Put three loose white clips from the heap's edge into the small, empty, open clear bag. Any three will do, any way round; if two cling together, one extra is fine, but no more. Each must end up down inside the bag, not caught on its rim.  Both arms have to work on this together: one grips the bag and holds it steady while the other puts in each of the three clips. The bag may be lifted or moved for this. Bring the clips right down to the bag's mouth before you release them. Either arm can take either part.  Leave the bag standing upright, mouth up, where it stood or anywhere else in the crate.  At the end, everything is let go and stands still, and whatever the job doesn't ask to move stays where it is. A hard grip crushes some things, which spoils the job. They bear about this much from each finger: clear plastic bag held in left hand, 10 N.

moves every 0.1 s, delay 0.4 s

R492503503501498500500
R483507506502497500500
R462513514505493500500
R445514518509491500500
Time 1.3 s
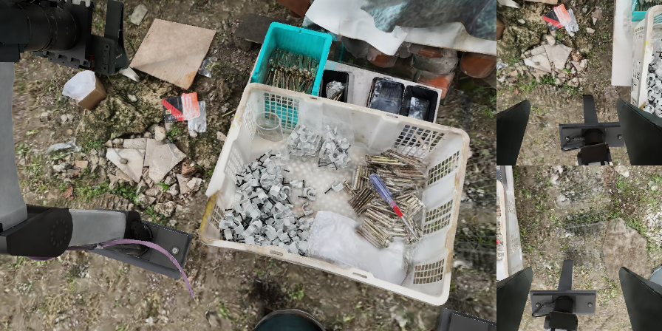C576 R622653272513588546596500472087 L424653327516587546595500468087

R432516519510490501494
R430518519510490502494
R430521520509491502494
R431523520509492502500
R431523521509493502500
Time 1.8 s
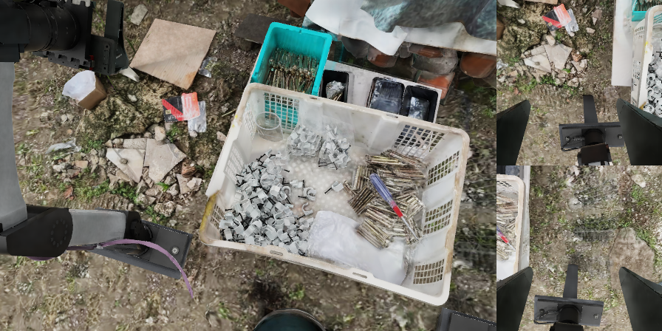C576 R608661278506587549599502485086 L424653327516587546595500468087

R433522520509493503500
R434523522509492503495
R433528523507492502495
R432532523506491501494
R432531524506491501500
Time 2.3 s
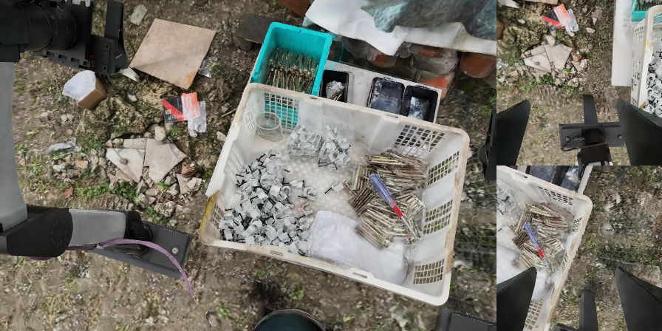C576 R576673288492580560600505507079 L424653327516587546595500468087

R433530524507490500500
R432529524507490500500
R432529523507489500495
R431527526508488501495
R428519530510488502495
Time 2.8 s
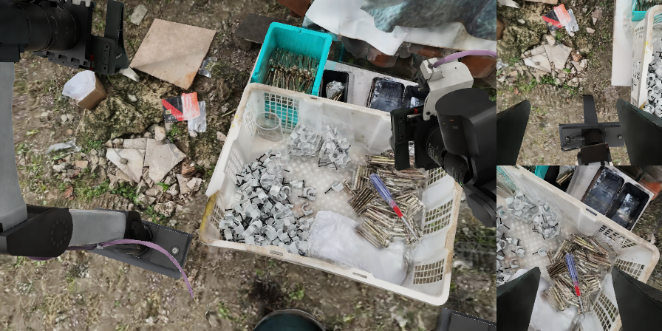C576 R548683298479572566597506525072 L424653327516587546595500468087

R425513531512487502500
R423512531512485503500
R423515530512484502500
R433519527511486502495
R441522522509488502495
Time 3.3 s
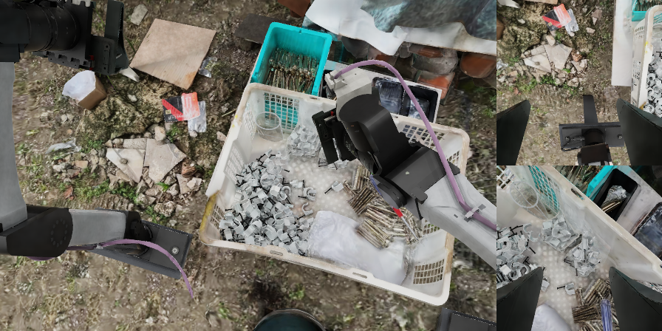C576 R516702309465567566590505543066 L424653327516587546595500468087

R458523516506492502500
R469523514505495502500
R479518511504497502500
R483514510504497502500
R484505507504497503500
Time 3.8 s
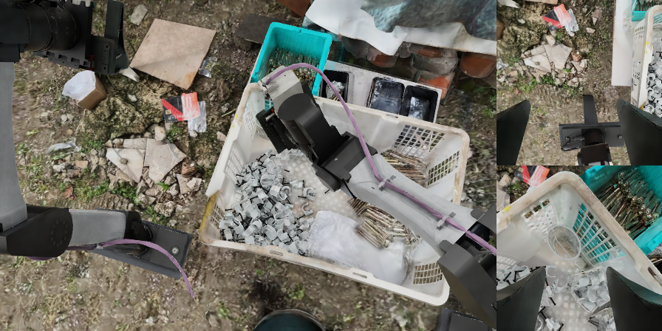C576 R492714319454560566583501556061 L424653327516587546595500468087

R485499507504497503500
R486493506504498503500
R487490505504498503500
R487488505504498503500
R487489505504498503500
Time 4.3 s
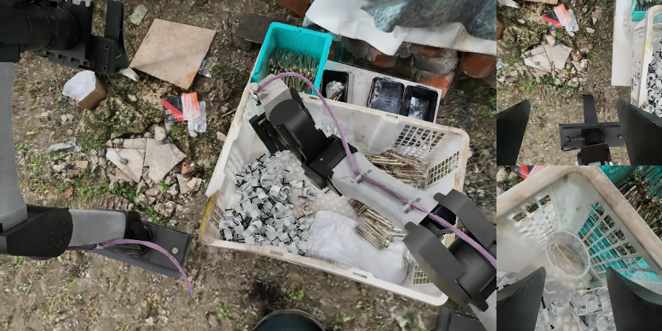C576 R487728322453559565581500559061 L424653327516587546595500468087

R487489505503498503500
R488489505503498503500
R488489504503498503500
R489491504503498503500
R489490504503498503500
R489490504503498502500
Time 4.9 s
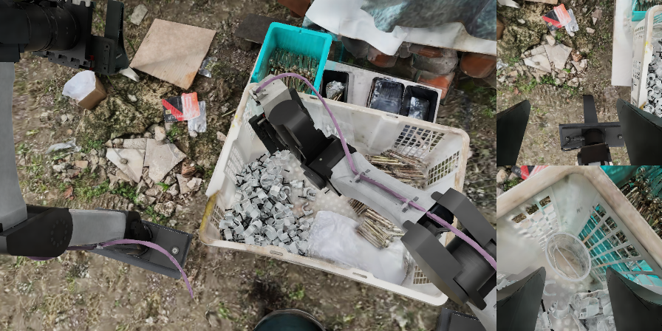C576 R486728322452559565581500559061 L424653327516587546595500468087

R489491504503498502500
R489490504503498503500
R489491504503498503500
R489491504503498502500
R489491504503498502500
R489491504503498502500
R489491504503498502500
R488497504503498503500
R488505503503498503500
R491514502
R493520501
R494519501
R493515501501498502500
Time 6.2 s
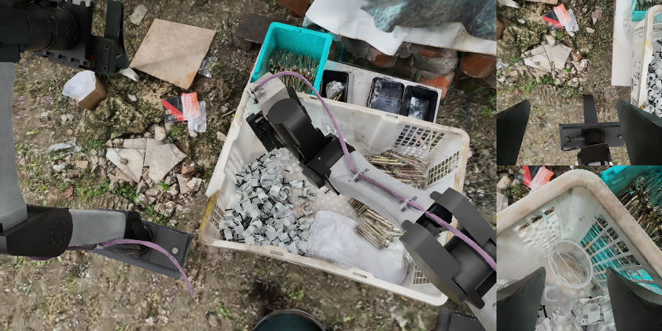C576 R485727323451556566580500560061 L424653327516587546595500468087

R492513501501498502500
R493514501
R495511501
R496505501
R497499502501499501495
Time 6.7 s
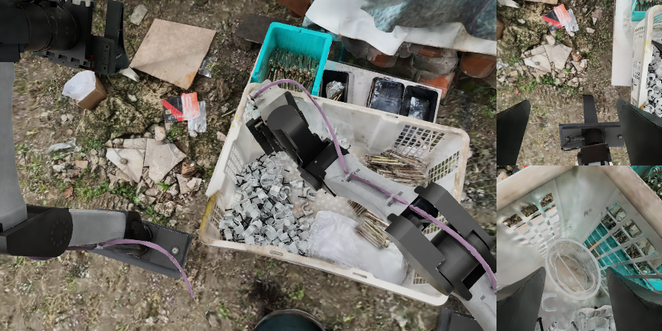C576 R483736324450556566580500560061 L424653327516587546595500468087

R497498502501499501495
R498499502501500501495
R498499502501500501495
R498499502501500501495
R498499502501500501495
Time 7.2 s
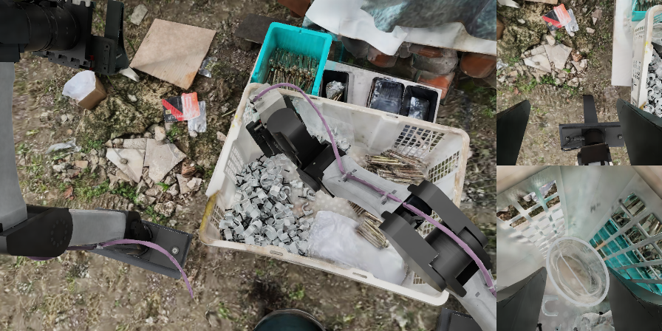C576 R482739323449556565579501561057 L424653327516587546595500468087

R498499502501500501495
R498500501500500501495
R498499501500500501495
R499498501500500500495
R499499501500500500495
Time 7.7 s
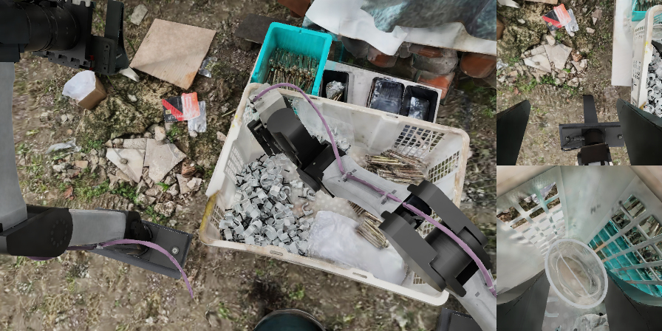C576 R482739323448555565579501562049 L424653327516587546595500468087

R499499500500500500508
hold
hold
hold
hold
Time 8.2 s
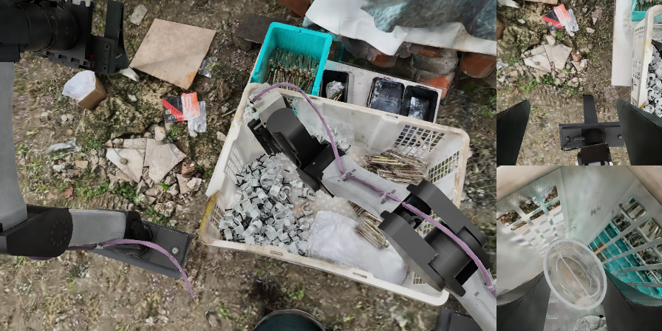C576 R482739324448555565579501562047 L424653327516587546595500468087

R498481502502500502500
R496461503504500504500
R497446502504500504500 L507504497499502500500
R498430502505500505500 L513508493499503501500
R497411502507500507500 L530517485498507502490
R498403501508500508500 L544521477498510503490
R501404495508500508500 L554523469498511503485
R504409489508500508500 L556525468498511503491
R510439464507503506500 L556527469498510503486
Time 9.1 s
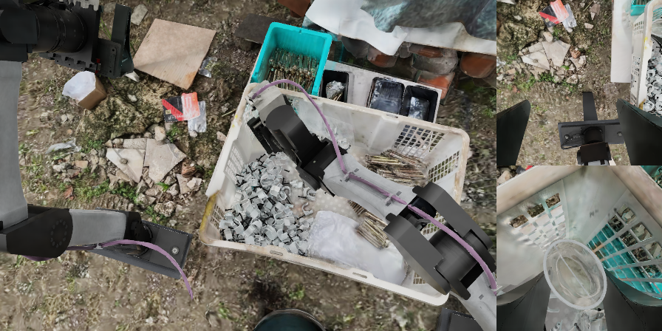C576 R482733323448556565579501562047 L427656326516589543594500465085

R517472439506506503500 L555529469497509504491
R527495430505508502500 L556530470497508504486
R537504433504510501500 L558532472496508504491
R556500449505511503500 L558536472495509505486
R567493461506510505500 L558536472495509505491
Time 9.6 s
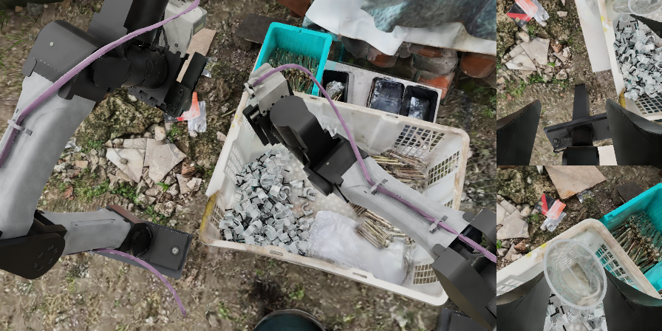C576 R482705318444544570578502562047 L452669313520593531582501443063

R574493468505509505500 L559536471495510504486
R575496470505507504500 L559536472495511504490
R576500472504506503500 L559538473495512503485
R579503474504506503500 L561537475495513502490
R573502475504504502500 L555539479497509499494
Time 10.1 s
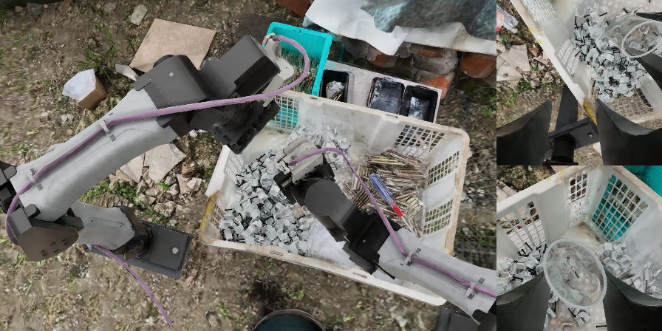C576 R497709292446538575581499558047 L478684300519596520569502427042

R567503474504502502500 L548542481498504497500
R554502477504501502500 L536547485499500496500
R546502480503500501500 L527555487
R532502485 L516559489
R523501489502500501500 L512559492498498503500
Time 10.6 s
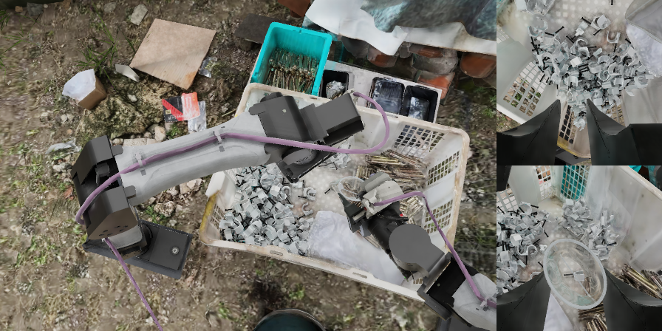C576 R524710281450532580585500553047 L497703290513599511555502416025

R514502492 L511551495498499502500
R511503494 L511544498
R509500496 L509536498
R509500497 L508530498
R509500497 L506522497
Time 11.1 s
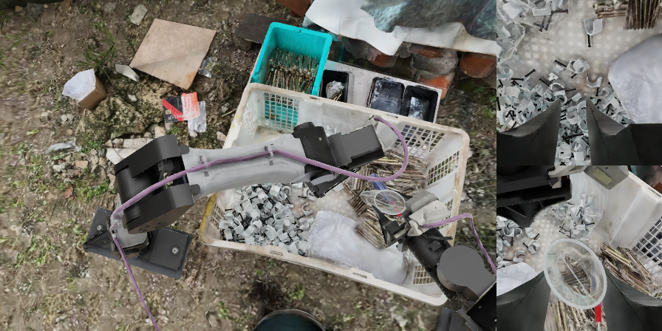C576 R539710274450528582585500552047 L510728286517598511554500416025

R510501497 L505515497
R510501497 L505508497
R509501497 L505504497
R509501496 L505503497
R509501496 L504503497
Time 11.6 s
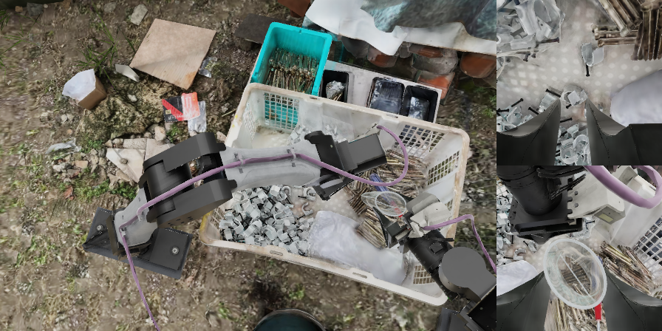C576 R539710274449528582585500553047 L513741287515598511554501416025

R509501496 L504503497
R509501496 L504502497
R509501497 L504502497
R507500498 L504503497
R504500499 L504503497
R503500499 L504502497
R503501499 L504502497
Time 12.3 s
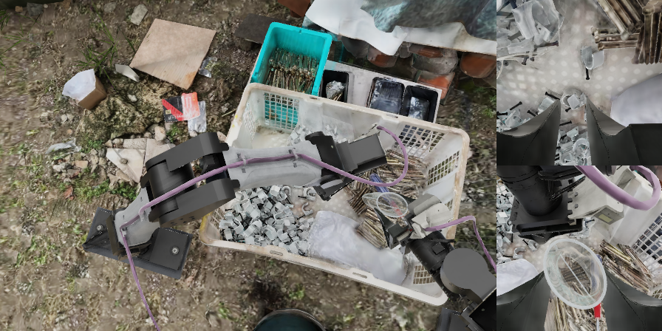C576 R540710273449528582585500553047 L513742287515598511554501416025

R503501499 L504502497
R504501499 L504503497
R503501499 L504503497
R503500500 L504502497
R503500500 L504501497
R503500500 L504501497
R503500500 L504501497
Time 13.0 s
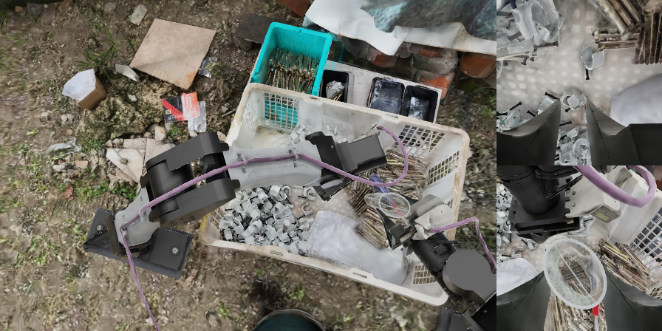C576 R541710273450527582585500552047 L513742287515598511554501416025

R503500500 L504501497
R503500499 L504501498
R502500499 L503500499
L503499500
L503498500
L503498500
L503498500
L503499500
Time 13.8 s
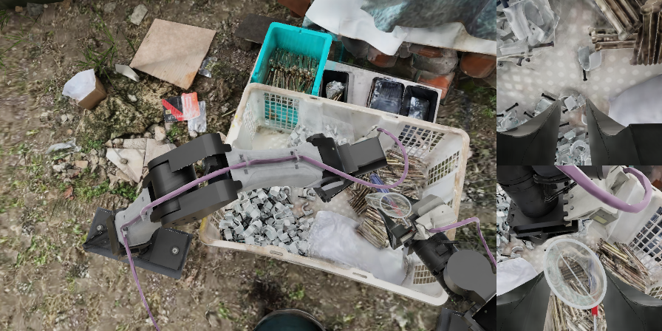C576 R541710273450527582585500552047 L513743286515598510555500416025

L503498500
L503498500
L502498500
L502498500
L504505499
L506512498498500499500
L506518497
L505519496497500499500
L507517497497501498500
L507516496496501498500
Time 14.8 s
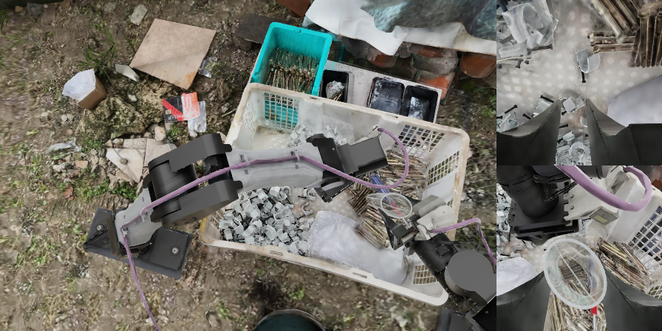C576 R542710273450527582585500552047 L514744286516598510555500416025

L503511496497501499500
L502506498
L501507498
L500506498
L499507498
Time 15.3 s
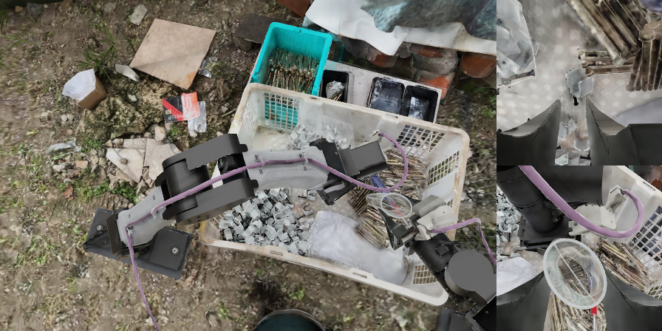C576 R542710273450527582585500552047 L516751285517598507554496416025

L499506498
L499506498
L499506498
L499507498
L499506498
L499506498
L499506498
L499506498
L499506498499500501495
L499506498499500501495
L498506499499500501494
L498506500500500502494
L497506501500500502494
L497506502501500502494
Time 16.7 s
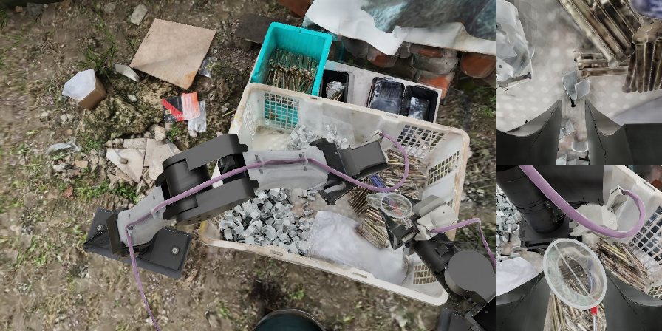C576 R542710273450527582585500552047 L517751284519598506554495416022

L496506502501500502495
L496506502501500502495
L495506504502500503495
L494506505502499503495
L494506505503499503500
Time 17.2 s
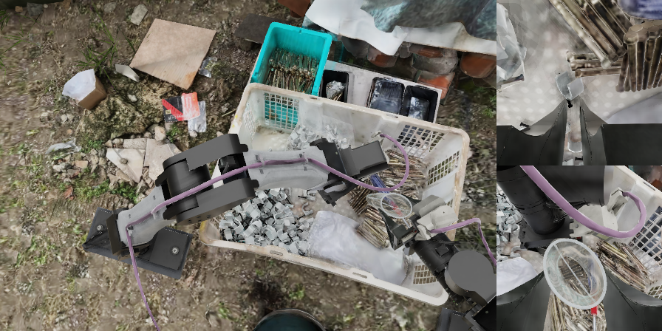C576 R542710273450527582585500552047 L517751283520598504554492416011

L494506505503499503500
L494506505503499503500
L494506505503499503507
L494506505503499503500
L494506505503499503500
L494506505503499503500
L494506505503499503500
L494506505503499503500
L494506505503499503500
L494506505503499503500
L494506505503499503500
L494506505503499503500
L494506505503500503500
L494506505503499503500
L494506505503499503500
L497495506503499501500
L500484507504499499500
L497475507504499499500
L494467507504499499500
L500451509505499496500
L508437510505500492500
L511439511505500491507
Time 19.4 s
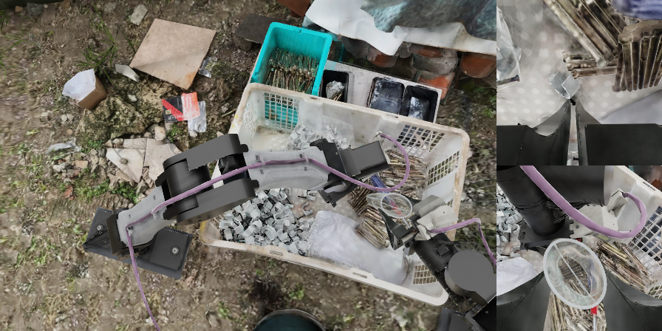C576 R542710273450527582585500552047 L518751283521598503553491416005

L511447510505500491500
L500500500500500500500
L500500500500500500507
hold
L500493502
